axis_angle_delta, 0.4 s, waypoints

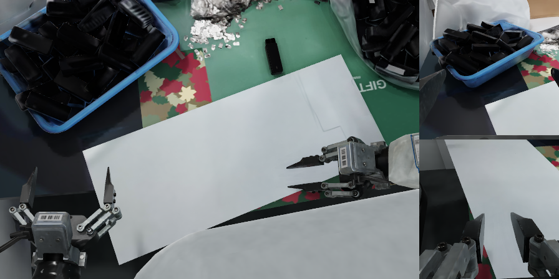R 244 -120 65, 15 80 -58, 99 -14 5, 29. L 299 204 150, 95 -16 -26, -17 -98 -1, 101. Camera 91 43 923, 27 -5 -96, -18 -98 0

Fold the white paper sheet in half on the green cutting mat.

right position: -1.0 2.2 -1.3; rotation: -0.23 0.14 0.96 20.8; gripper: 2.8
left position: 0.0 0.0 0.0
